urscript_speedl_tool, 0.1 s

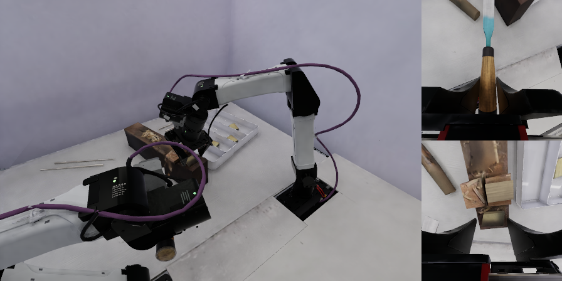R -66 506 587, -28 91 31, 74 -1 68, 70. L -106 462 308, -9 69 72, 96 -13 24, 33. Camera 633, 0 60 80, 100 0 0

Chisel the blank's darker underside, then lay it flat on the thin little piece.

speedl(in_tool([0.000, 0.001, -0.005, 0.00, 0.00, 0.00]), a=5) # right
rq_move(65) # right
speedl(in_tool([0.000, 0.000, 0.000, 0.00, 0.00, 0.00]), a=5) # left
rq_move(195) # left
